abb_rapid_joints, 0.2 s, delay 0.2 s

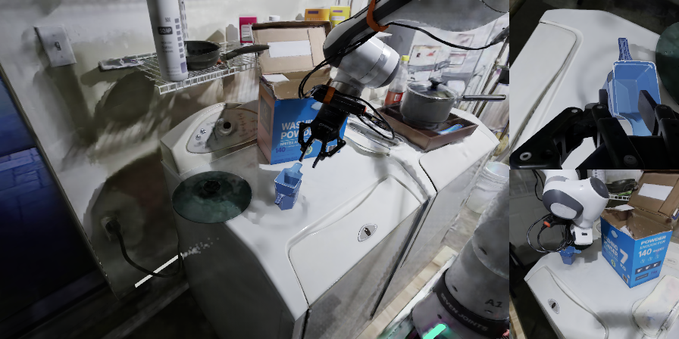R joints 0 -3 -16 -134 36 108 30, 436 27 140, -12 64 -76, 90 39 18, 36. Camera 13 527 558, 66 -49 -57, -60 -80 1
MoveAbsJ [0.4,-3.2,-15.6,-134.0,36.4,107.5,30.1], vmax, fine, tool0;
g_MoveTo 35.8;

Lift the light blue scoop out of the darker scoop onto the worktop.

MoveAbsJ [2.1,-1.8,-14.8,-136.5,38.7,111.4,28.8], vmax, fine, tool0;
g_MoveTo 36.2;
